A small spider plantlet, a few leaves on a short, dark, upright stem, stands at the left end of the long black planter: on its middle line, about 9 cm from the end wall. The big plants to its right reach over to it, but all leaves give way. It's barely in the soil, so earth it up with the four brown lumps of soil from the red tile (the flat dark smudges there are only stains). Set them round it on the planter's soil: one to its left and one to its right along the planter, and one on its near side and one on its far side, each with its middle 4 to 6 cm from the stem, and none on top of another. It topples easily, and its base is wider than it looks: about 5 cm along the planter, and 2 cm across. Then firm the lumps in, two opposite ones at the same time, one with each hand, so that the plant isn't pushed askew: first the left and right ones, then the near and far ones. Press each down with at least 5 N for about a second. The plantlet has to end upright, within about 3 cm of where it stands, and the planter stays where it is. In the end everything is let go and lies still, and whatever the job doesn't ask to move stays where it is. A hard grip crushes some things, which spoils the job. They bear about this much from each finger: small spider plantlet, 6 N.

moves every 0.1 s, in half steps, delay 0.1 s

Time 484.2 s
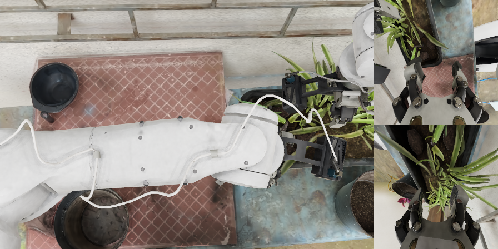C575 R577681309505599486506514599069e604588253 L543673279539592507481515403069e440615265

done
